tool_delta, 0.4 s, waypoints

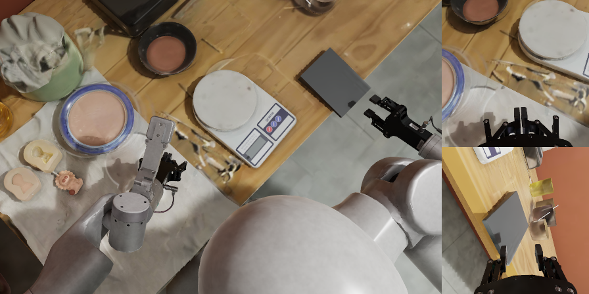R 349 1002 349, -68 27 68, 1 -93 38, 40. L -115 969 225, 14 78 61, 97 2 -24, 2. Camera 1067, 0 97 25, 100 0 0

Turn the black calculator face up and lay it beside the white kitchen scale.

R494481486488502481499 L500500500500500500501
